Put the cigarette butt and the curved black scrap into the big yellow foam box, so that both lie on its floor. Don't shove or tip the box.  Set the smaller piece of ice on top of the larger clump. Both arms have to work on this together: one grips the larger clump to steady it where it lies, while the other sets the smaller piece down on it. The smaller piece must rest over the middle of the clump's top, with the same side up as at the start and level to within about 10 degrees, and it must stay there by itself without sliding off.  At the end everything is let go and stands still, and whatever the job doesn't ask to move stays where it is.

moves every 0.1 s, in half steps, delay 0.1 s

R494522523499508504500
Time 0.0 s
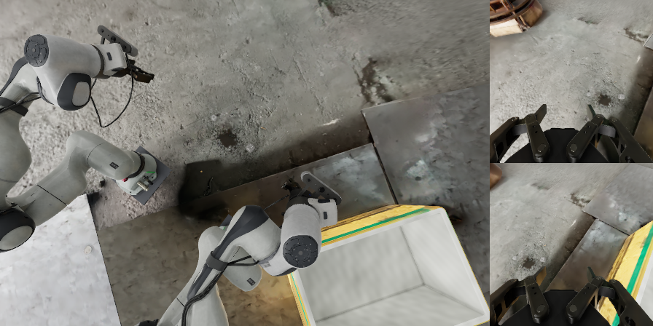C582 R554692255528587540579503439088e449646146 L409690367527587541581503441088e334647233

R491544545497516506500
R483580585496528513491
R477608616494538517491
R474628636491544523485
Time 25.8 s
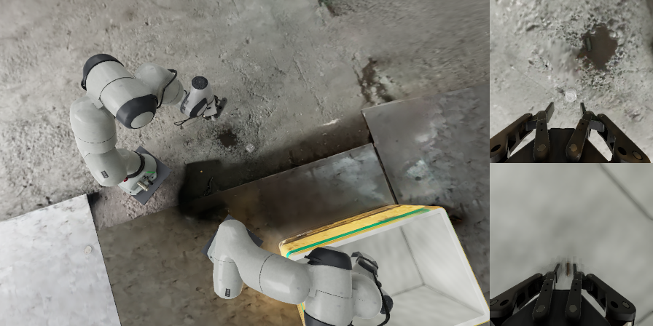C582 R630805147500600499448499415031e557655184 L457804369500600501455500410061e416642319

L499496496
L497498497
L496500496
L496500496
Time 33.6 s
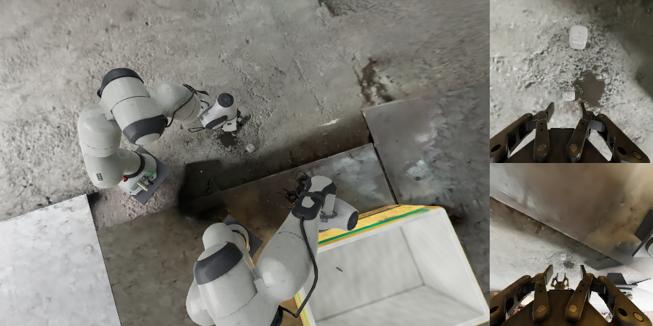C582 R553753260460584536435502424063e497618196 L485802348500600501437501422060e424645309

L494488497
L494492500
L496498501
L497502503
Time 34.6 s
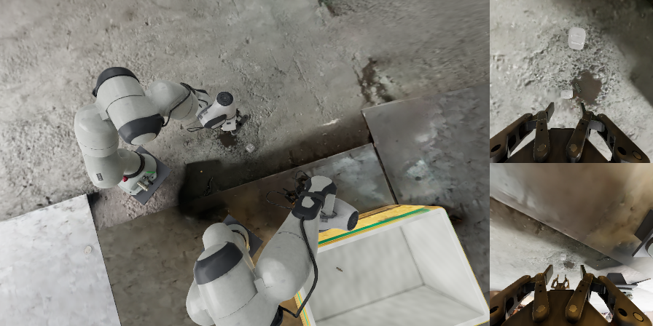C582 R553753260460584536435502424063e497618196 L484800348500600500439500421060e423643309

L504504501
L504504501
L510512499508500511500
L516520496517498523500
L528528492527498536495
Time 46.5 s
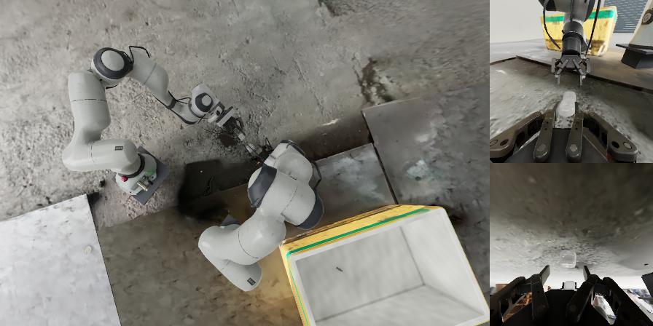C582 R514809315450568554427500432075e530653246 L501800331563547438430500429036e374690367

R487552521
R493542516
R494534511
R494530508
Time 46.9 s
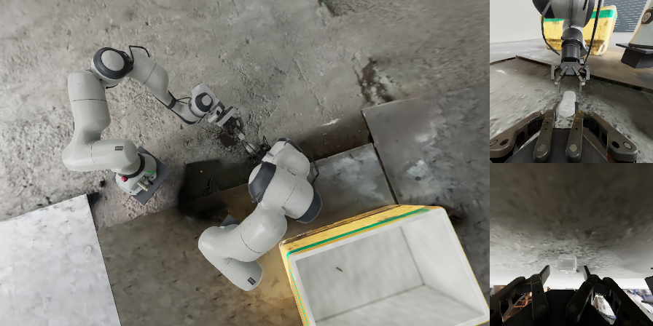C582 R512812317450568554427500432075e531657249 L500800331563547438430500429036e374689367

R494528506
R496526504
R496526504
R496526504
R494524503
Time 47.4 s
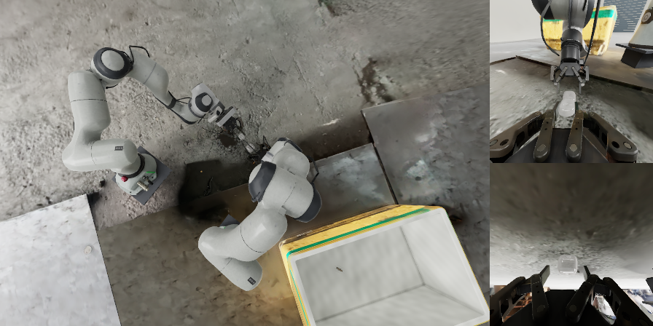C582 R512813317450568554427500432075e531658250 L500800331563547438430500429036e374689367

R499520501
R501512499499500499460
R506504500501500499460
R507498499501500499460
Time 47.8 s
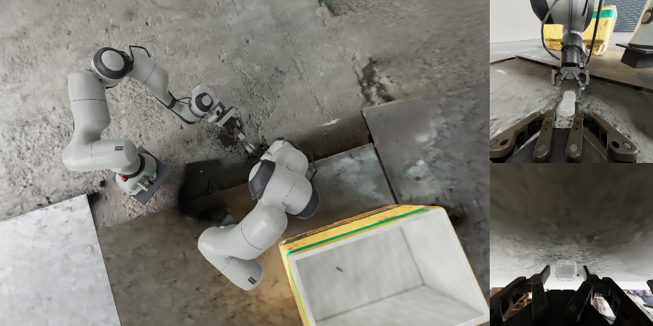C582 R511817318450569553427499432056e531660251 L500800331563547438430500429036e374689367

R504494499500500500460
R501494499500500500460
R499494499500500500460
R499494499500500500460
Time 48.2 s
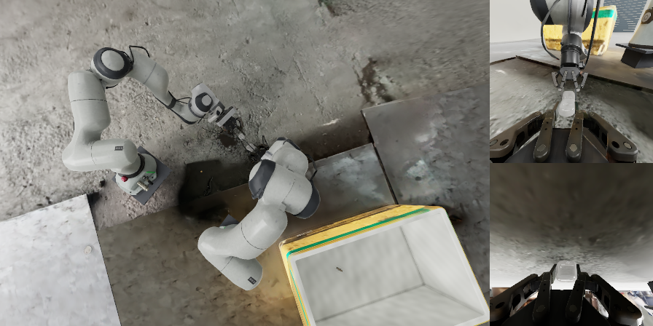C582 R512817318450569553427500432044e531660251 L500800331563547438430500429036e374689367

R499494499
R499494499
R499494499
R499494499
R499496499
R499498499
R499498499
R499498496
R499498496
R499498496
R499498496
R499498496
R499498496
R499498496
R499498496
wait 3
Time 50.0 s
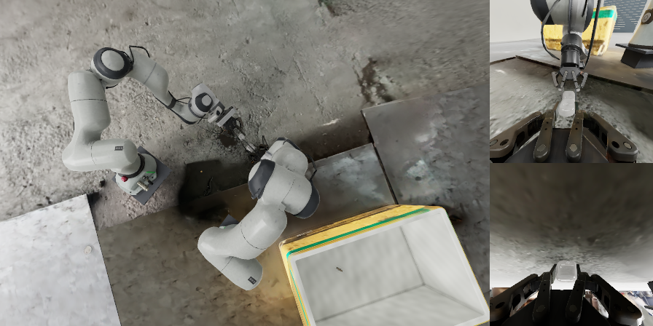C582 R512817317450569553427500432044e531660251 L500800330563547438430500429035e374689367

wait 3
L516500487
L530500473
L547502459
L561504448
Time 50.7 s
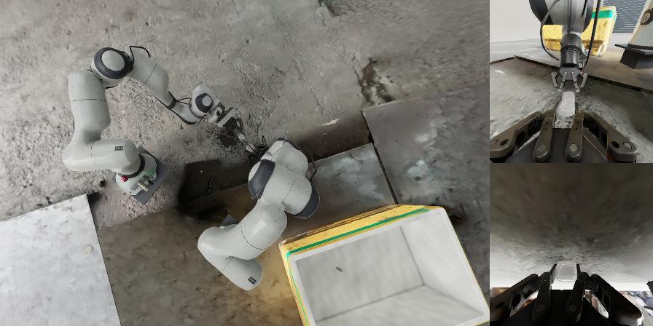C582 R512817317450569553427500432044e531660251 L502799327562547437429499430035e377689366

L572508442
L577512441
L565524455497494497490
L557534472496494496490
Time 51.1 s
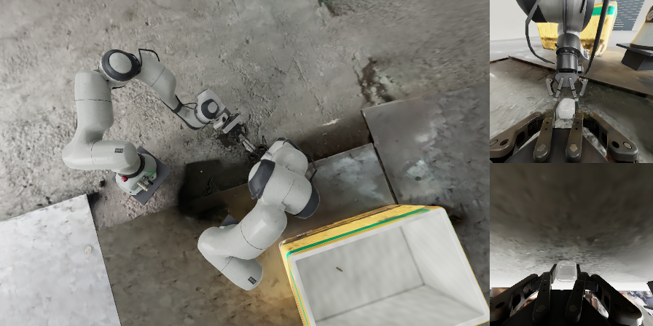C582 R512817317450569553427500432044e531660251 L509800318560549437428499431035e382691366

L542536492497492494490
L535534504496492493490
L525534509497494494490
L523532509497496494490
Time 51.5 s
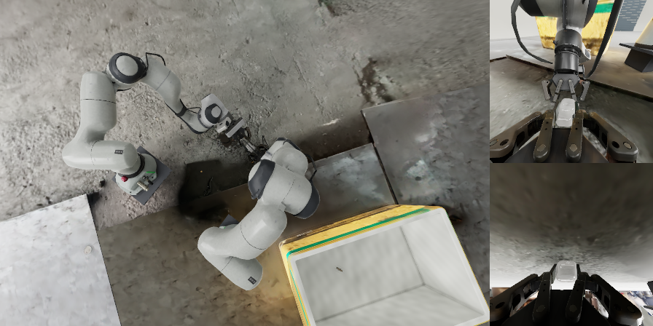C582 R512817317450569553427500432044e531660251 L511803317561548437429498429035e385694366

L521530507500498494490
L520528506500498494490
L518526502500500494490
L518528502501500493490
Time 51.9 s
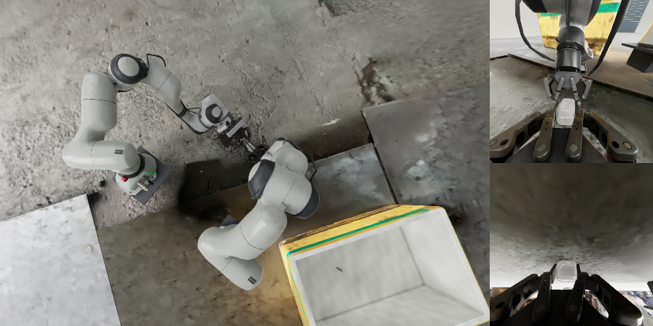C582 R512817317450569553427500432044e531660251 L512804318562548438430497428035e385696366

L518526499501500493490
L518524499501500493490e513530499
L518522499501500493490e513528499
L518522502501500493490
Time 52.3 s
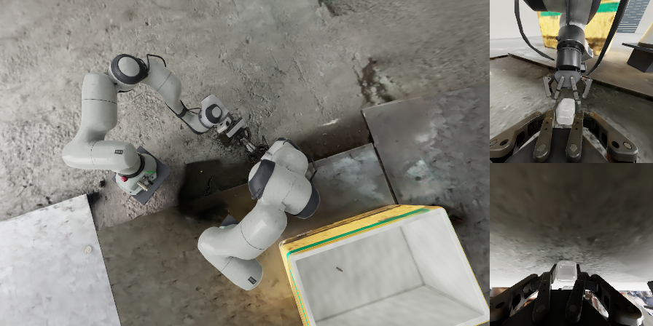C582 R512817317450569553427500432044e531660251 L512805317562548438430498428035e386697366

L518520502
L517518500
L513512499
L507506499
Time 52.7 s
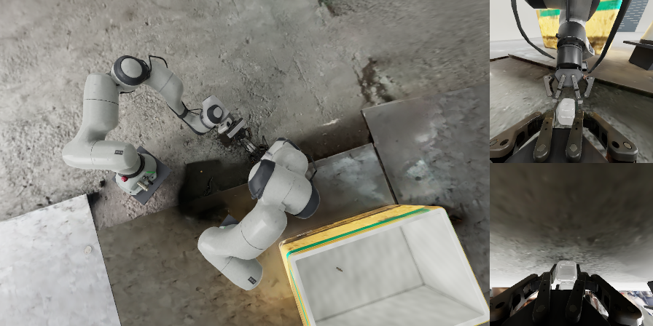C582 R512817317450569553427500432044e531660251 L514807317563547438430500429035e387699365

R499498504 L501506501
R497498506 L499506504
R497498506 L497504503
R497498506 L496504504
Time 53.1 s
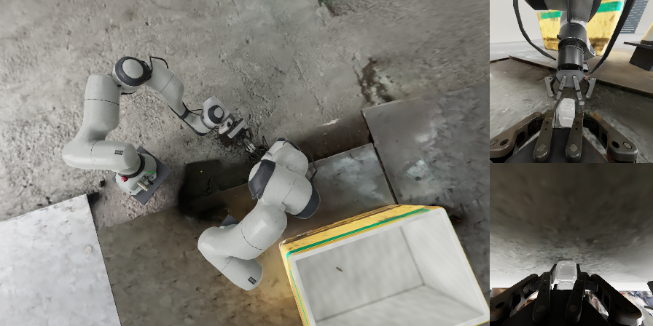C582 R512817317450569553427500432044e531660251 L515807317564546438430500428035e387700365

R497498506 L496504504
R497498506 L497504503
R497498506 L497504503
R497498506 L497504503
R497498506 L497504503
R497498506 L497504503
R497498506 L497502503
R500498506 L496500501
R500498506 L496502501
R501500504 L496502501
R503500503 L494502500501500501519
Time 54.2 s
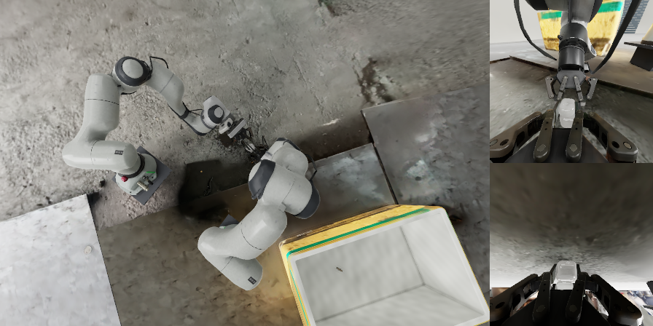C582 R511817317450569553427500432044e531660251 L515806317564546438430500428035e387700365

L494502500501500501519
L494502500501500501519
R503502497 L494498497501500501511
R506508489 L501490496
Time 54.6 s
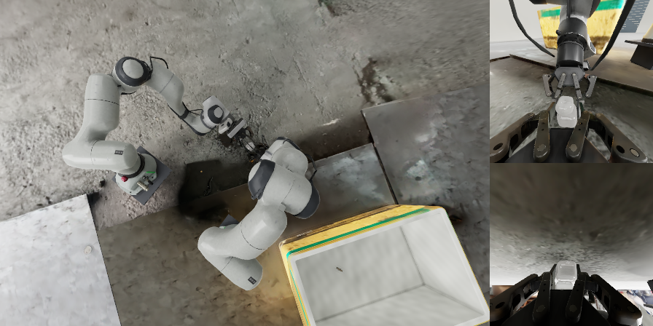C582 R511815319450568554427501431044e531660251 L514808318564547439431500428054e387700365

R507510484 L503488494
R507512484 L503486494
R506510486 L501488496
R503510486 L500490497
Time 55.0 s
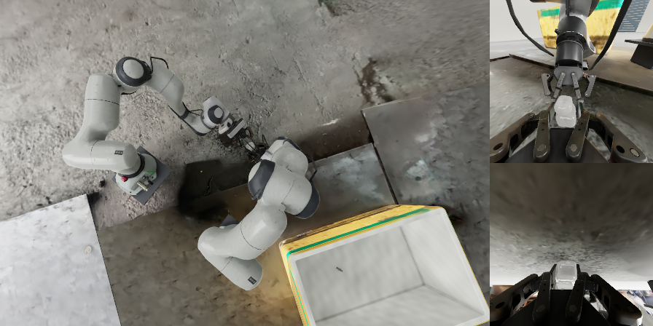C582 R512815319450568554427501432044e531659251 L514808318564547438430500428054e387700365

R499508490 L497492497
R499506493 L494494497
R497504497 L494468497
L494440500
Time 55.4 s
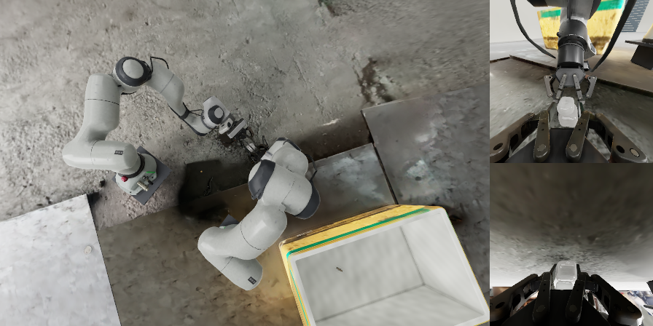C582 R512816318450569553427500432044e531659251 L515807317564546439430501428054e386699365

L473408524
L446388548
R499500501500500500517 L410388574500502506500
R499496501500500500517 L382394588500502508500
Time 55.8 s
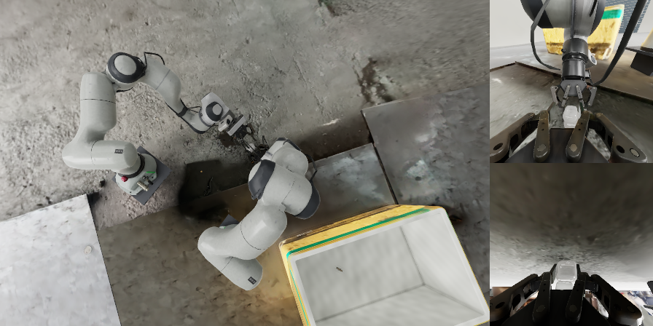C582 R512816317450569553427500432044e531659251 L513793322566545440431503427054e380690365

R499494501500500500529 L372412587503492520500
R499492501500500500523 L372426578505482531500
R514474486500500500510 L378434564510476538500
R530454468 L382440557512474544500
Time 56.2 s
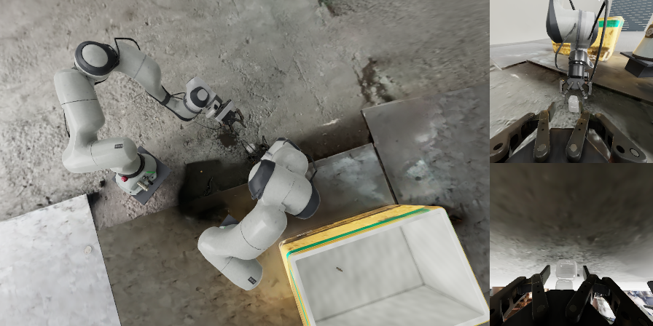C582 R512816317450569553427500432073e531658250 L497782337567551446437499422054e367672362

R547426451503484494500 L385444560517472545500
R557402435507466487500 L384446564518470547500
R546378444510448482500 L382446569518470547500
R529366455514436477500 L381444573518468547500
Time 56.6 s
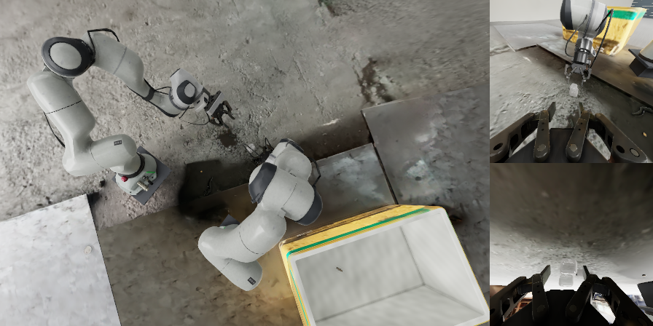C582 R520809311448571548437506423072e529652246 L482774345563566459451493413054e362650350

R490368459514430475494 L381444576518468547500
R458378457513428473494 L381442576518468547500
R425410444513426470493 L381442573518468547500
R408436433511422469500 L382442574518468547500e579390290
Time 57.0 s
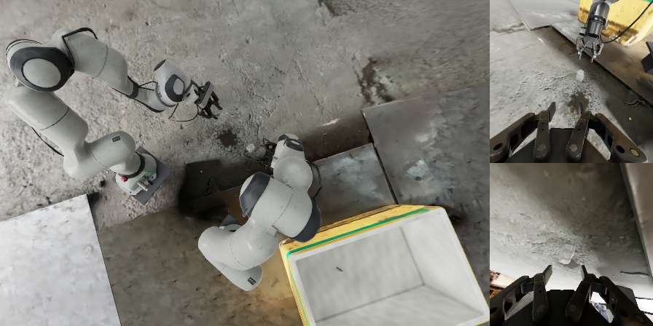C582 R519793307444575535468519407066e522640238 L467767356555580475468493405054e364632330

R400462424513420468500 L399452563517472543500e568420324
R432478440510442476500 L409468553511476540500
R435486443511442475500 L408470557511474540500
R435488440513436473495 L413464563511476537500
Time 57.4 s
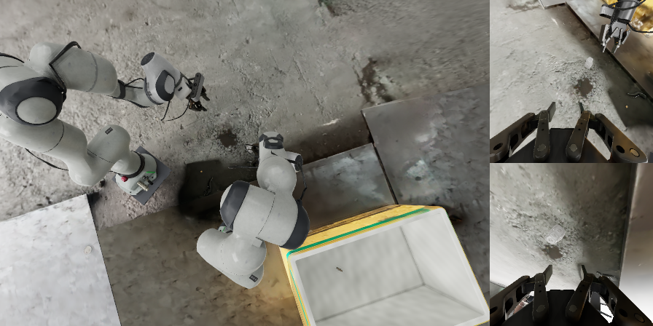C582 R504789298446582519505526404065e512633235 L450761364539592490484496401054e367621308

R424490435514428469495 L422450572513474533500
R414486433517424466493 L444444566510478521500
R408484433516420465500 L469442556508484511500
R410482432517420463500 L494448540506492503500
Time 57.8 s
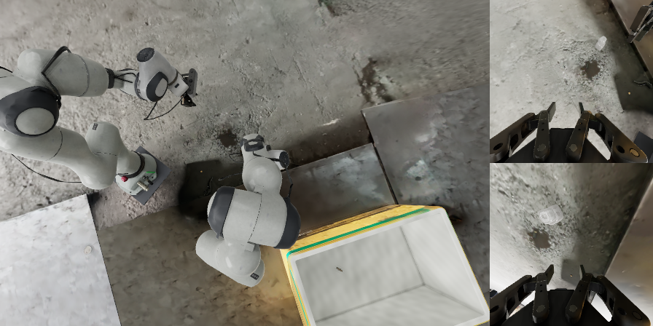C582 R493791291452588508538528412058e505630233 L439760370525597497495498400054e366620303

R413480432517420466500 L510454530504496499500
R417480433517418466500 L515458524
R420480433517418466500 L517460523
R420482436519420468494 L517460523
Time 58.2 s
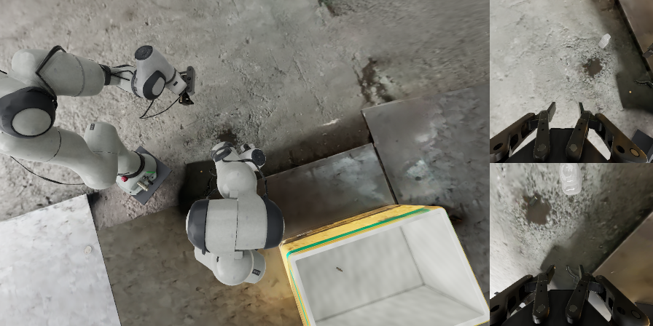C582 R478791282467594498572524435058e495627230 L438759371525597497497498400054e364620302

R418482437519420468494 L518460524
R420482439519418468492 L515462524
R418484440517420466500 L511470520
R420494444519422468500 L507482513
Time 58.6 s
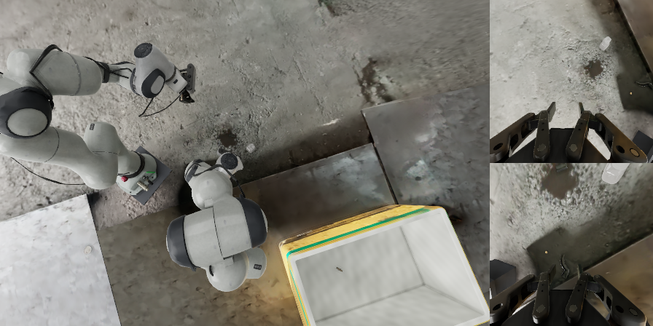C582 R465791273484599495595514472049e485625226 L440755373526597499497500400054e362620302

R420506444519424468500 L503494506
R437536453514446477500
R448566462509464486500 L499506499
R465576476504480493500 L499506499
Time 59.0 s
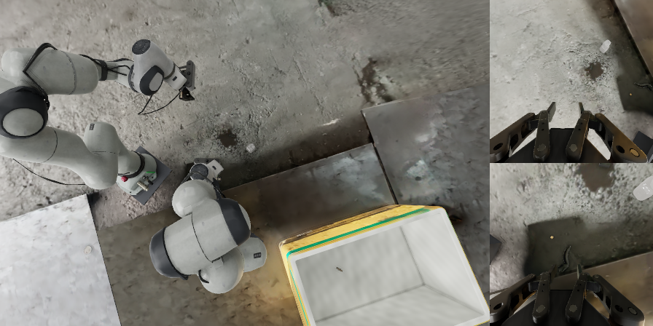C582 R454793265498600500600502502049e476626226 L440753374527596499497500400054e361620301

R482580487500488497500 L497506500
R496562501499494499500 L497506500
R499542513 L497506500
R497522517 L499506501
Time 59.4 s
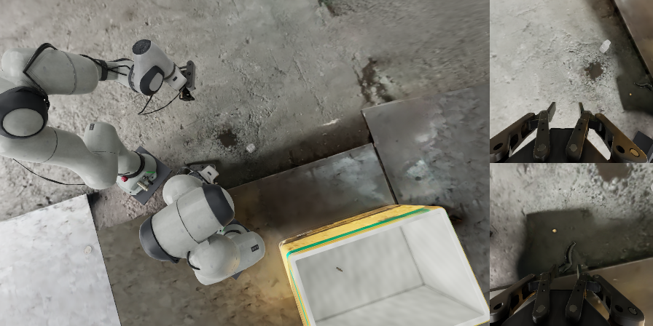C582 R452802262500600500600500505049e469631233 L440753374527596499497500400054e361620301

R494510514 L499506501
R493506513 L499506501
R494504511 L499506501
R497506508 L499506501
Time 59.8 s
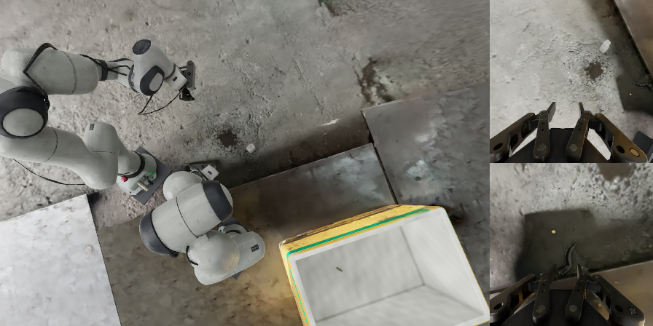C582 R451802263499600501600501507049e469633235 L440753374527596499497500400054e361620301

R499506504 L499506501
R500506500 L499504501
R500506500
hold
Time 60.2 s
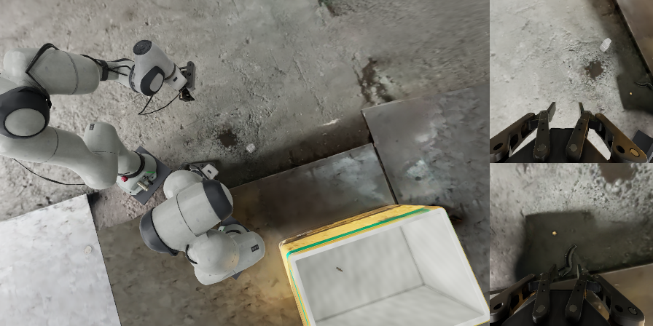C582 R451803264499600500600501507049e469633236 L440754374526597499497500400054e362620301

hold
L504498501
L504498501
L504498501
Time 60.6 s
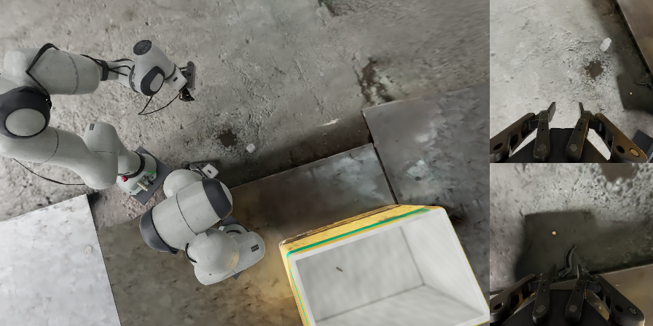C582 R451804264499600500600501507049e468634237 L440754374526597499497500400054e362620302

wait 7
R499520499
R499544499
R497566497
R497584497
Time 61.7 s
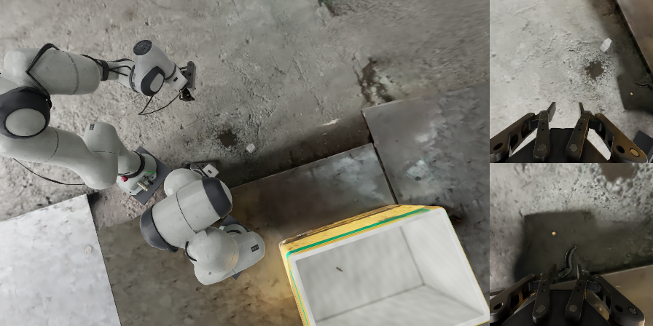C582 R451807264499600501600501507049e466638241 L440754374526597499497500400054e362620302

R497582500
R499572501
R499554504
R499536504
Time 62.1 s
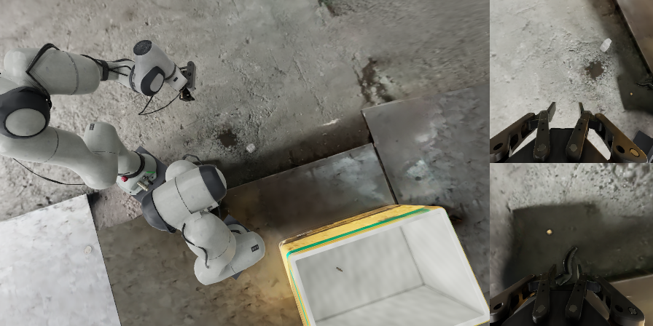C582 R451817263499600500600501506049e463645248 L440754374526597499497500400054e362620302

R499522504
R500514503
R499508501
R500506500
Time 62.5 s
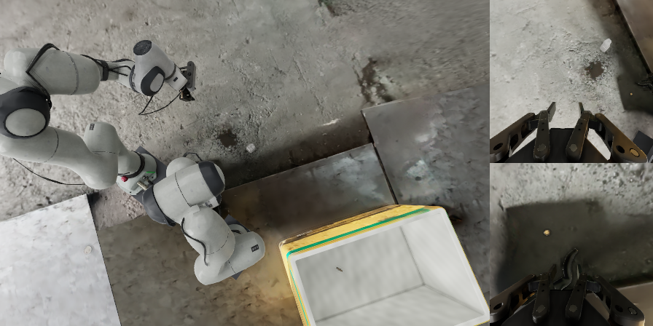C582 R451818264499600500600501506049e462648250 L440754374526597499497500400054e362620302

R500506500
R500506500
R500506500501498499460
R500506500501498499460
R500504500500498497460
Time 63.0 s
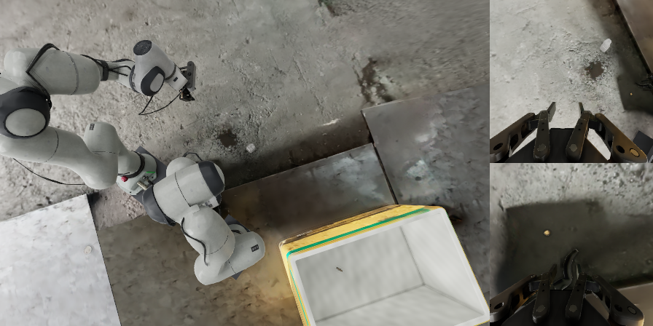C582 R451818264499600500600501507030e462648250 L440754374526597499497500400054e362620302

R500502500500498497471
R500502500500500500482
R500500500500500500483
R500500500500500500483
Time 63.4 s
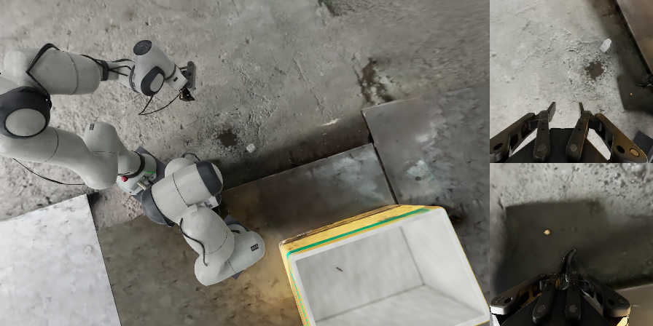C582 R451819264499600501600501508018e461648250 L440754374526597499497500400054e362620302

hold
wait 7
R500484500
R500470500
R500430500
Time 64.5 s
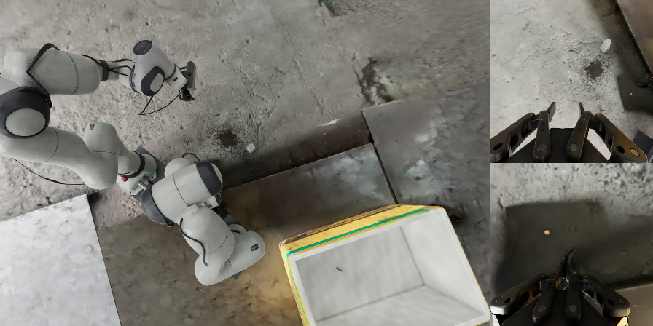C582 R451819264499600501600500508018e461647249 L440754374526597499497500400054e362620302

R500392500
R511356506
R527330507
R554332520
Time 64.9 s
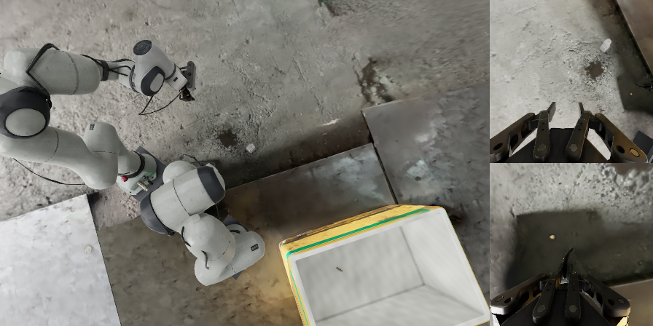C582 R450808268500600500600500508018e467638241 L440754374526597499497500400054e362620302

R578346533
R587376537
R585402534
R556438514
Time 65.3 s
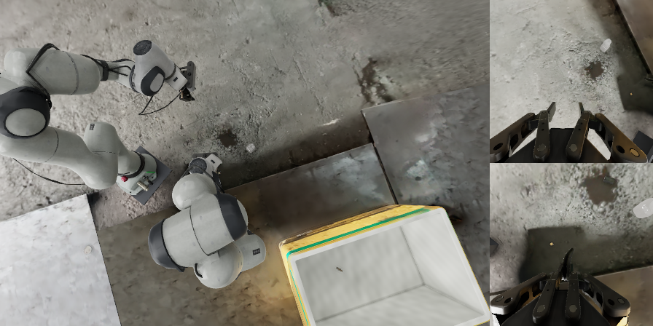C582 R461789277499600501600501507018e479625226 L440754374526597499497500400054e362620302

R530462496
R510478485
R506482480
R507482482
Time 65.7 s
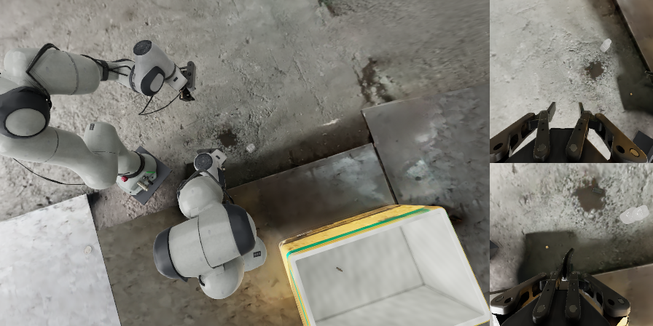C582 R462787278499600501600501508018e481623222 L440754374526597499497500400054e362620302

R509482483
R509482486
R507482490
R506486494
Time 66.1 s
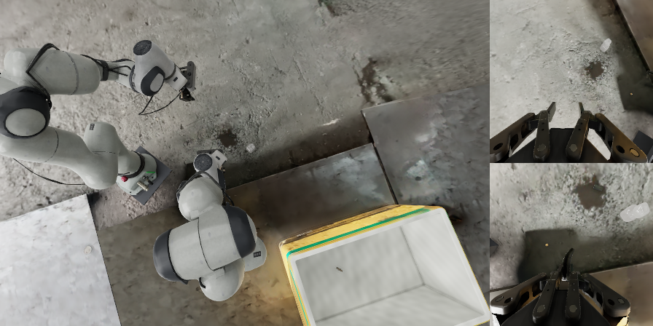C582 R463786276499600500600501508018e482623220 L440754374526597499497500400054e362620302

R503490497
hold
hold
R500506503
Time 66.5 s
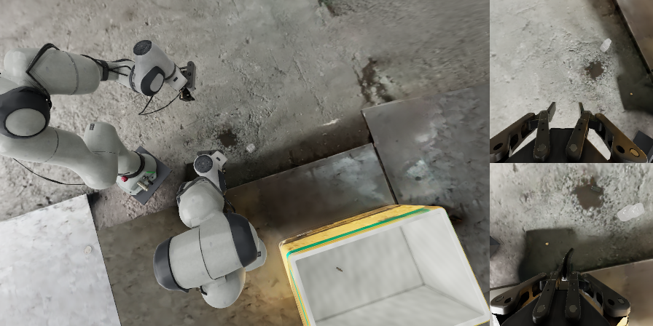C582 R464784276499600501600501508018e483622217 L440754374526597499497500400054e362620302

R500506503
R500506503
R499506504
R497506503
R497506503
R497506503
R497506503
R527494507499504499490
R554480512499508499490
R606456519500514500490
R647430526500516500490
R675408526503520500490
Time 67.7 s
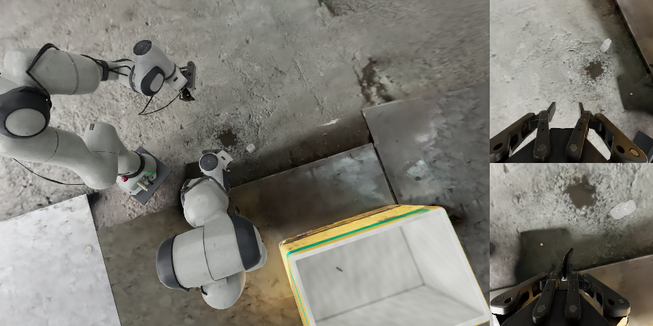C582 R475783277500600499600500502018e486621214 L440754374526597499497500400054e362620302

R682392519504520501490
R681388507506520500490
R677388497504518499490
R675392484504518499490
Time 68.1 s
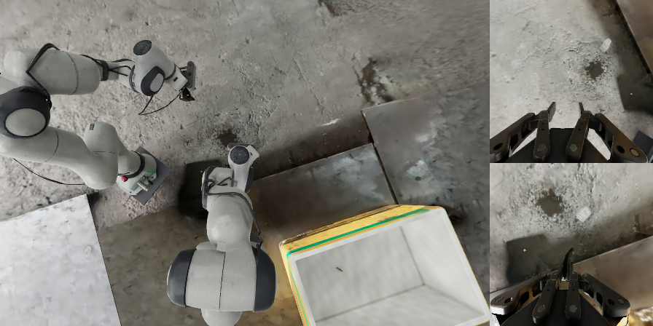C582 R503770280499600499599501489018e492619201 L440754374526597499497500400054e362620302

R674394477503518497490
R674398463503518497490
R673398453503520497490
R669400437503520497490
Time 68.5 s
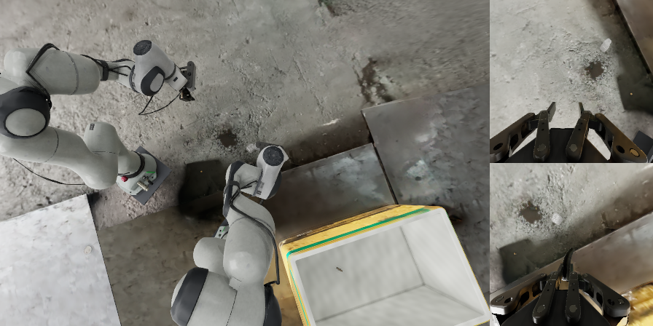C582 R530756275498600500598502478018e493618188 L440754374526597499497500400054e362620302

R664402427500518497490
R660402415500518497490
R656404408500518497490
R653404402501520496490
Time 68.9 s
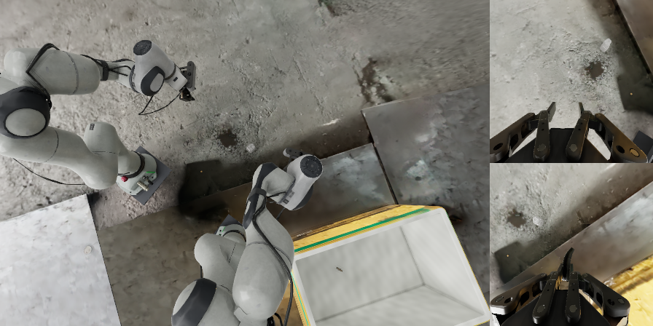C582 R557742262498600500594502466018e492619180 L440754374526597499497500400054e362620302

R653406399500520497490
R651406393500520497490
R651406391499518496490
R646414381497518497490
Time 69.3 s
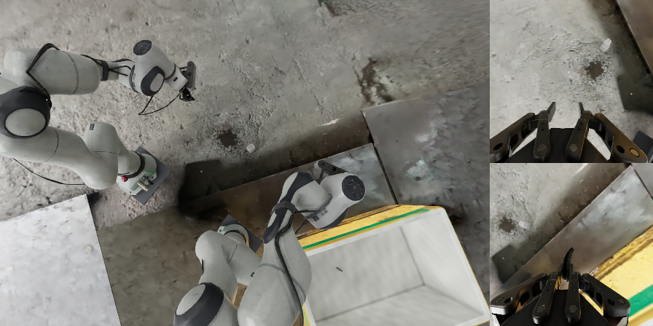C582 R577730248498600502590503456018e491620177 L440754374526597499497500400054e362620302

R644422372497518497490
R646442364494520497490
R649460358493520499490
R655478355490520499490
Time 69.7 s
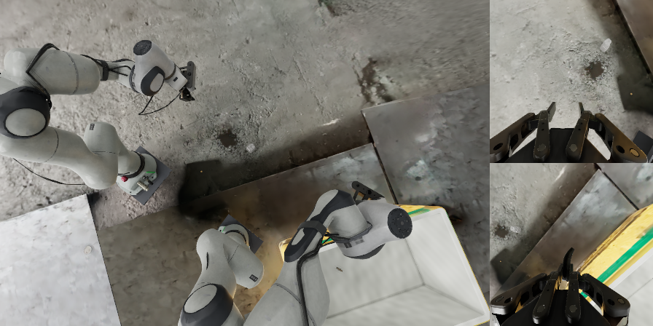C582 R596719229500600505585503447018e493620177 L440754374526597499497500400054e362620302

R656490357489520500490
R656496359490522501490
R659498362491522503490
R661500361491522503490
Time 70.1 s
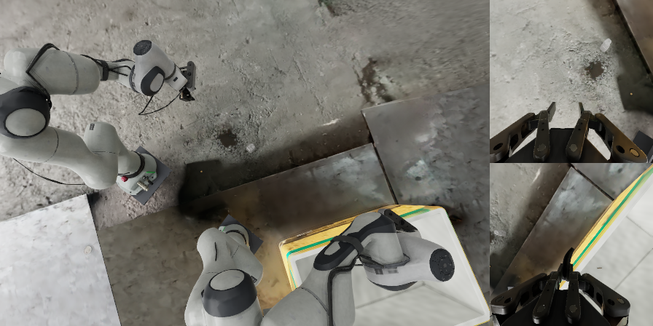C582 R617717207501600505578502438018e502620185 L440754374526597499497500400054e362620302

R665500357490522504490
R665508354487522504490
R666516352487520504490
R663542358487520504490
